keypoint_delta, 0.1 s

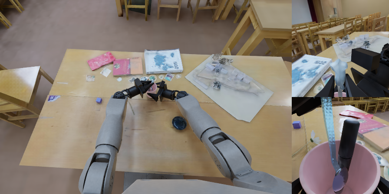R 32 831 479, -88 22 42, 43 0 90, 74. L 29 733 467, 88 -2 47, 47 13 -87, 15. Base. Head 0 63. Camera 902, -1 89 45, 100 1 0

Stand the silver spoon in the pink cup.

R500500500509500518492500482 L504518496494497510509499483 B500500500
